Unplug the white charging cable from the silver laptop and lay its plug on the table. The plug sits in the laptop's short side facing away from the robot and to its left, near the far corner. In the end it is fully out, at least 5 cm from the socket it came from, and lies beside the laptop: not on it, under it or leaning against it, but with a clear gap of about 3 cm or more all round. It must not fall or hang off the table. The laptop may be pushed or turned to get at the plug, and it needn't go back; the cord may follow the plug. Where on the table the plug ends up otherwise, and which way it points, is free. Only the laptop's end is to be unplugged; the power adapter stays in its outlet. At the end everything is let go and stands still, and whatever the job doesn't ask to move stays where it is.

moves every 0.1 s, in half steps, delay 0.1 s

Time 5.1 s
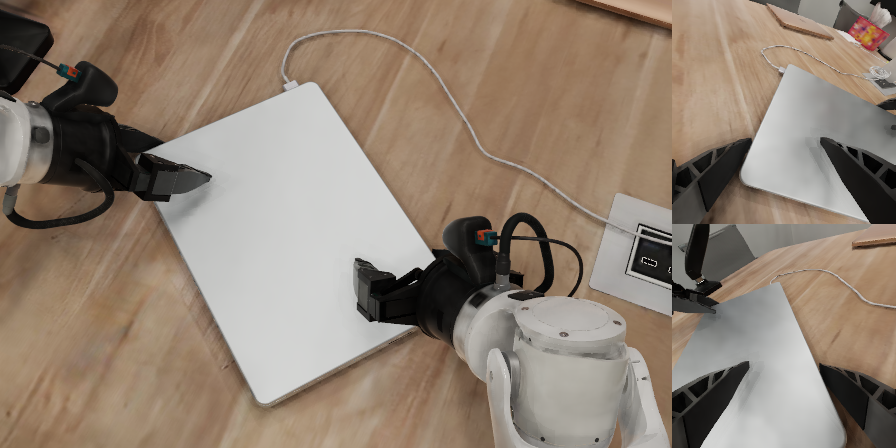C561 R514685342458562567591529530082e545639221 L459685370568566531566463434082e388619280

R493506433499490503500 L512496420470482507500
R493508431498492501500 L514496421470482507500
R494508430496492502500 L516498420470482507500
R494508430497490503500e531494448 L519500421469482505500e484496483
R497508431498490501500e533490447 L524500419469482503500e481486493
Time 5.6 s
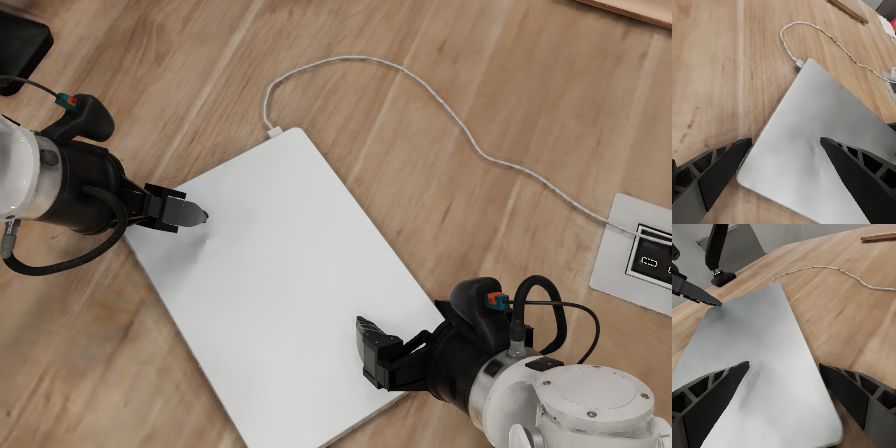C561 R515685327454561564589529536082e550641209 L459684355555579526581457460082e382621272

R495508432498490501500 L519500417469484505500
R488508455496494502500 L516500444481494502500
R488508459497494503500 L520500451482494499500
R488506455497494503500 L519498450478490499500e489478509
R489506452497494503500 L522498448479490498500e488474512
